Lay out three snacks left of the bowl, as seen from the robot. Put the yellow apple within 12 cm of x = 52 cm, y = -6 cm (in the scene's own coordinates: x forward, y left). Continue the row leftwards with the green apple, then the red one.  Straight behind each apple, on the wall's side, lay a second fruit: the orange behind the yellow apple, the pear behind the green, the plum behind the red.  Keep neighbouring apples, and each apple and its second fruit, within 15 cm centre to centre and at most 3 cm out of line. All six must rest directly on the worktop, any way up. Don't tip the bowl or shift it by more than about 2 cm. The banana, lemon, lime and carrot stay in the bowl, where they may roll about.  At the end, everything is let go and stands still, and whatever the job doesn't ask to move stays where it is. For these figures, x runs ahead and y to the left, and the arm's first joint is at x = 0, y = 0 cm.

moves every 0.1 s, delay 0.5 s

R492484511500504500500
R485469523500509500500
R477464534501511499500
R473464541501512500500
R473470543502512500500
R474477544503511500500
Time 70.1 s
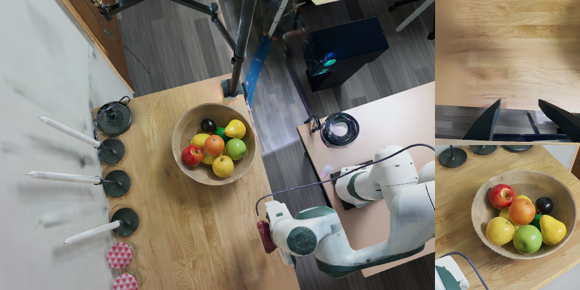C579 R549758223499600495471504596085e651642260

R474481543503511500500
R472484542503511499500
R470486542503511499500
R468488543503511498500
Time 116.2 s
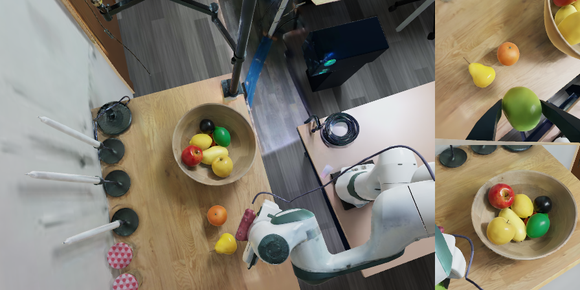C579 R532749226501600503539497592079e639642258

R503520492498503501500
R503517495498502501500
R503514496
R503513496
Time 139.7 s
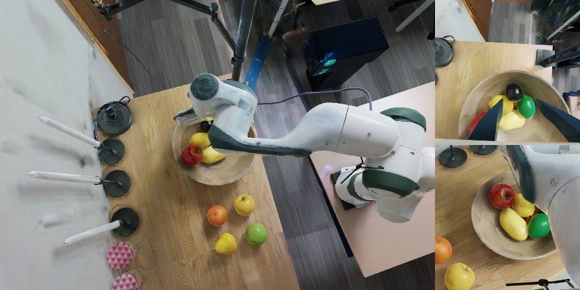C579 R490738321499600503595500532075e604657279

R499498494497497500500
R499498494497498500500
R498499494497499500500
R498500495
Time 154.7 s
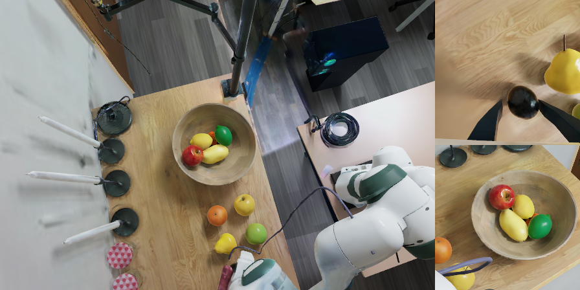C579 R517769181500600500525500597076e607655246

R488473538497488496500
R491489528497491495500
R490495528497492495500
R490496529497491495500
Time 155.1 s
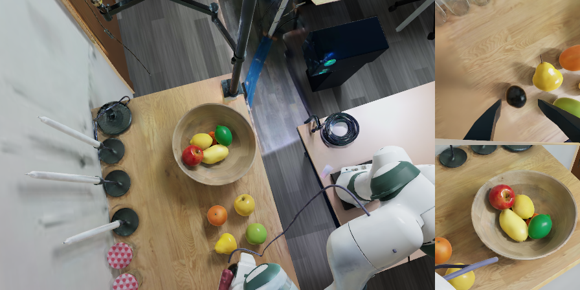C579 R515750185497600502521498598083e612652248

R489495534497489496500
R492494526497491496500
R491492528497491496500
R491491530496490496500
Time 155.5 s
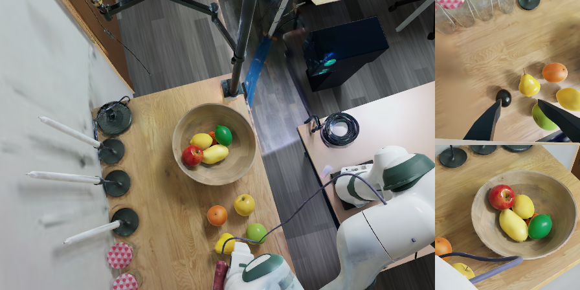C579 R511743196497600503512498599083e615650251

R489490535496489496500
R492491527496492497500
R490491528497492497500
R490491529497490497500
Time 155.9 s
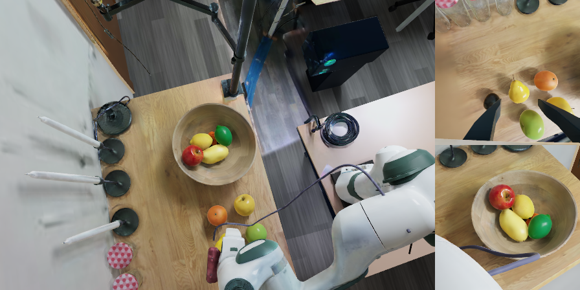C579 R507743206497600503504497600083e615650254

R487491534497489497500
R490492526496491497500
R489492528496491497500
R488492530496490496500
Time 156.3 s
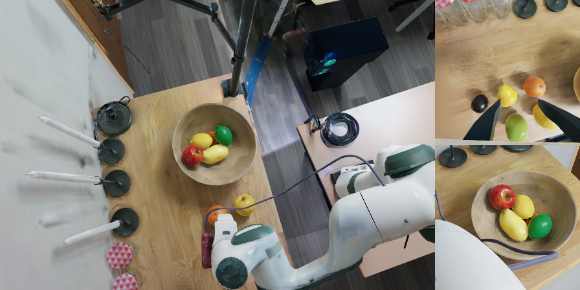C579 R503741217497600503496497600083e615649256

R486492534496489496500
R488493525496491496500
R486495526496491497500
R484496527496490497500
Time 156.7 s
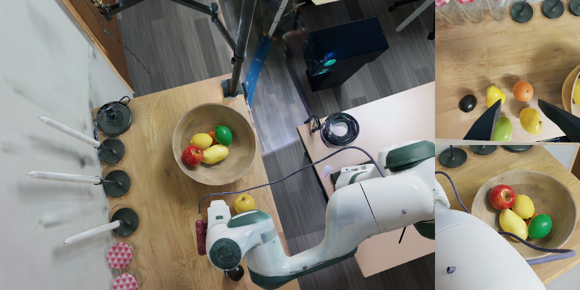C579 R499740228497600503488497599083e614649258

R481497532496489497500
R483498524495491496500
R481499526495491496500
R480499528495490496500
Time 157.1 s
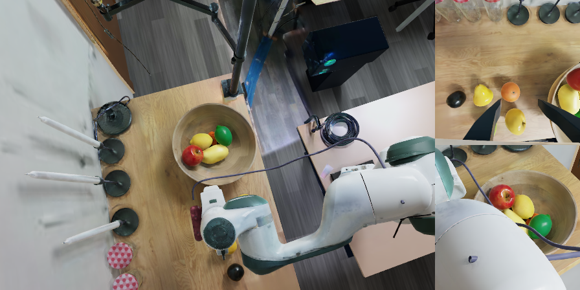C579 R497738238498600504481496598083e614650260

R478498533495489497500
R481499524495491497500
R481499526495491497500
R480498528495490497500
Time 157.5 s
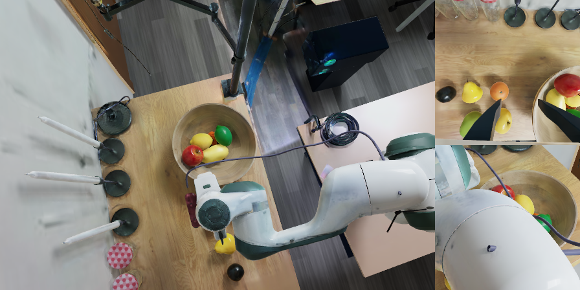C579 R493736250498600504472496596083e612650263

R478497533495489497500
R481498525495491497500
R480499527495491497500
R479499528495490497500
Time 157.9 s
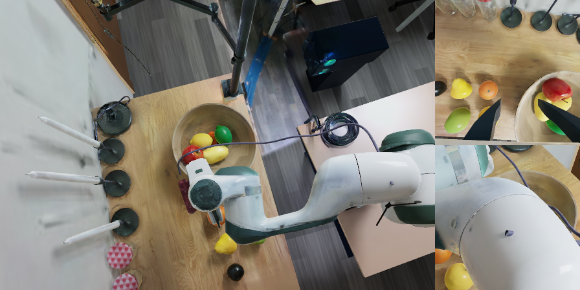C579 R489735260498600504464496593083e609652265

R478499531495489498500
R480500526495491498500
R481501523495492498500
R483501519495492498500
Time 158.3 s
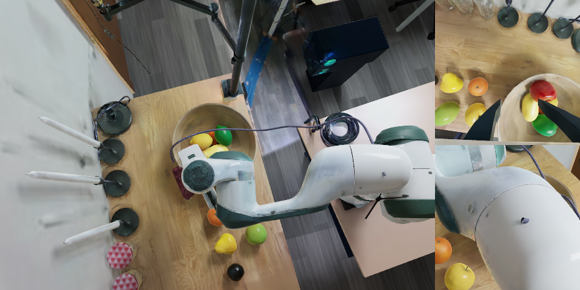C579 R485733271499600504457496590083e606654268

R484501516495493498500
R486501514495494498500
R487501512495494498500
R489502509495495498500
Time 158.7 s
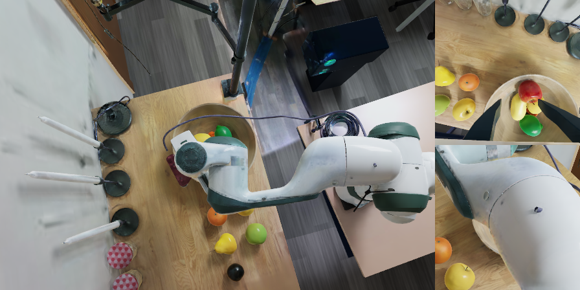C579 R481732281499600504450496586083e602657270

R490502507495495498500
R490502506495495498500
R490502507495495498500
R490502507495496498500
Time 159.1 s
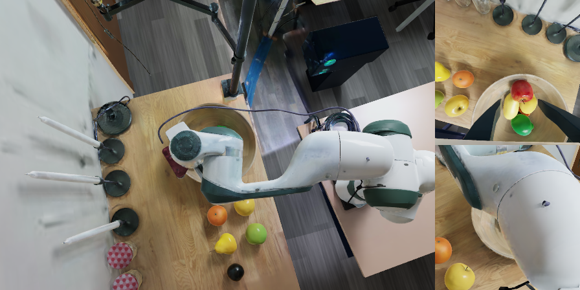C579 R479732286499600504446496584083e600659272

R492503505495496498500
R493504502495497499500
R494504500495497499500
R495504499495497499500
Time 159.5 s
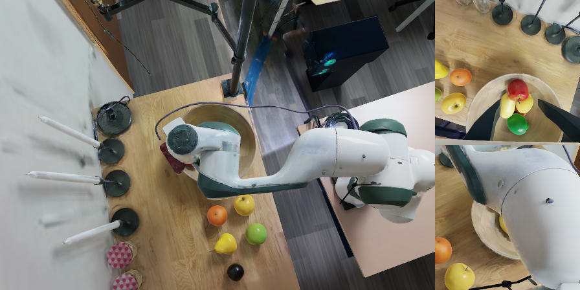C579 R477731289499600504444496583083e598661273

R495504498495497499500
R495504498495498499500
R495503499496498499500
R496502499497499499500
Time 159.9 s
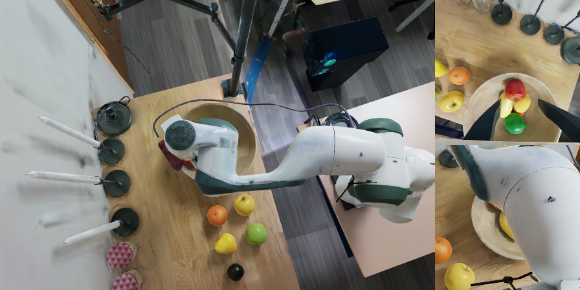C579 R477731290499600504443496582083e597662274

R497501498
R498500497
R500499498
R501499498
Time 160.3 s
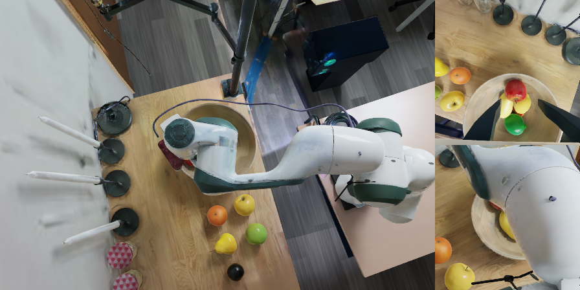C579 R476731290500600502442499581083e596663274

R502499500
R502499500
R502499501
R502499500
